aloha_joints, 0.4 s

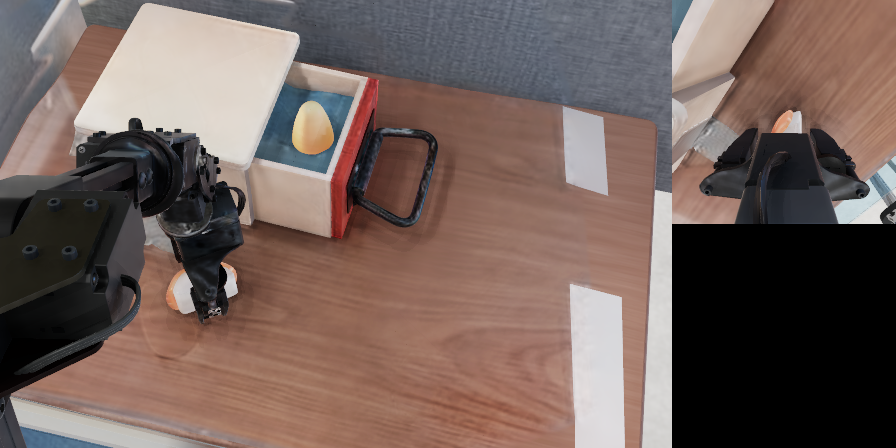R joints 12 18 27 2 43 66, 296 67 22, 0 0 -100, -81 -59 0, 50. Camera 13 -118 612, 51 13 -85, 25 -97 0
[0.214, 0.314, 0.476, 0.043, 0.749, 1.153, 0.97]

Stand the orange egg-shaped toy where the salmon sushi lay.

[0.200, 0.157, 0.409, 0.049, 0.987, 1.156, 1.00]
